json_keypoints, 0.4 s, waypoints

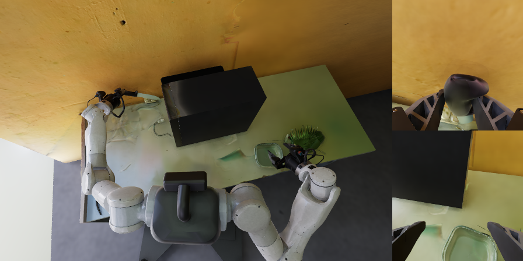R 248 -395 268, 74 33 -59, 41 -91 -1, 82. L 637 380 171, 85 -27 -46, 18 -66 73, 28. Camera -47 -40 1197, 39 1 -92, -2 -100 -2
{"right": {"points": [159.9, -434.9, 339.2, 227.5, -348.5, 268.6, 269.0, -442.1, 268.0]}, "left": {"points": [535.7, 412.4, 226.2, 641.6, 363.6, 188.7, 632.8, 395.6, 153.5]}}

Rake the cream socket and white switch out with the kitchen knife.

{"left": {"points": [533.6, 420.8, 227.0, 636.9, 382.1, 178.8, 633.2, 395.4, 164.4]}}
